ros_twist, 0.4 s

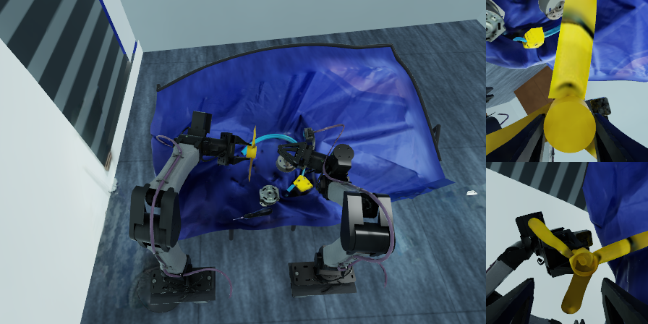R 342 -110 257, 40 92 3, 36 -12 -93, 58. L 359 1 230, 12 -88 -46, 82 -17 54, 40. Camera -129 33 992, 51 -2 -86, -5 -100 -1

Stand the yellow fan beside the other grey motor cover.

right_twist: {linear: {x: -0.043, y: -0.101, z: 0.040}, angular: {x: -0.38, y: -0.04, z: -0.58}}
right_gripper: {position: 0.058}
left_twist: {linear: {x: -0.002, y: 0.000, z: -0.058}, angular: {x: 0.66, y: 0.22, z: 0.16}}
left_gripper: {position: 0.035}
